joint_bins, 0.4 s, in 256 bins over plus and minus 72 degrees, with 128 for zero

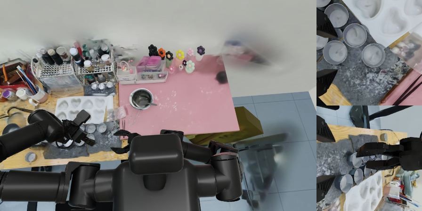R joints -15 -26 65 -127 -20 41 7, 233 212 50, 17 87 -46, 98 -19 0, 67. L joints 3 118 -22 -135 89 42 -1, 263 354 40, 7 -7 -99, -68 -73 0, 64. Camera -24 -9 1160, 38 -2 -93, -6 -100 0

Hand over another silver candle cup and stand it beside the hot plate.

128 128 128 128 128 128 128 159 138 120 131 132 123 128 132 152
